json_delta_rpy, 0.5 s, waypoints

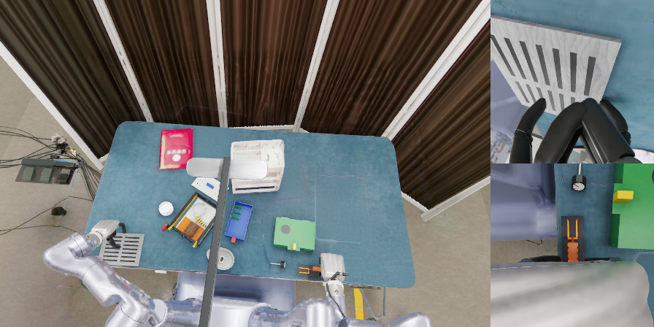R 201 -324 106, 1 30 -95, 100 -2 0, 28, tips -13 97 113, -32 117 142, -31 74 86, -43 74 67, -58 71 57. L 267 493 21, -23 -57 -79, 95 3 -30, 63, tips 25 86 130, 45 135 145, 34 77 77, 47 83 63, 62 81 51. Camera 10 -39 1320, 45 3 -89, 8 -100 1

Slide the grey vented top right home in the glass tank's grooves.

{"right": {"position": {"x": 0.2, "y": -0.1, "z": 0.0}, "rotation": {"roll": -0.1, "pitch": 0.1, "yaw": 0.7}, "grip": 0.35, "thumb": {"thumb_x": 0.2, "thumb_y": 0.3, "thumb_z": -0.8}, "index": {"index_x": 0.1, "index_y": -1.0, "index_z": -0.3}}, "left": {"position": {"x": -30.0, "y": -1.9, "z": 6.0}, "rotation": {"roll": -0.2, "pitch": 0.4, "yaw": 0.4}, "grip": 0.64, "thumb": {"thumb_x": 0.0, "thumb_y": -0.1, "thumb_z": 0.1}, "index": {"index_x": 0.0, "index_y": 0.3, "index_z": 0.0}}}
